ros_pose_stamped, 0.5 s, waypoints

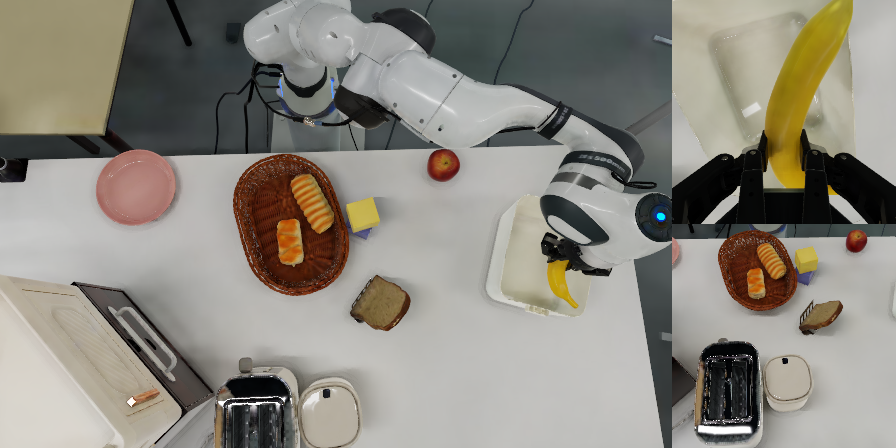R 512 578 174, 5 6 -100, 45 89 8, 32. Camera 658 117 1150, -21 -1 -98, -4 100 0
pose: {position: {x: 0.5121, y: 0.5778, z: 0.1739}, orientation: {x: 0.232, y: 0.972, z: 0.035, w: 0.018}}
gripper: {position: 0.0325}

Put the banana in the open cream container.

pose: {position: {x: 0.5110, y: 0.5781, z: 0.0744}, orientation: {x: 0.232, y: 0.973, z: 0.001, w: -0.002}}
gripper: {position: 0.0000}
